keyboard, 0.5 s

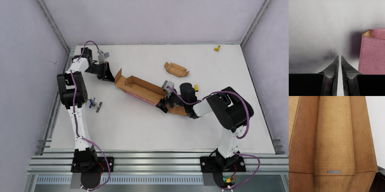R 53 922 505, -82 37 44, 48 0 88, 78. L -220 923 649, 71 67 22, 70 -64 -33, 3. Camera 946, -3 87 50, 100 4 0

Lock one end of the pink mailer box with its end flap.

R> x7 L> d17 r2 s10 k3 e2
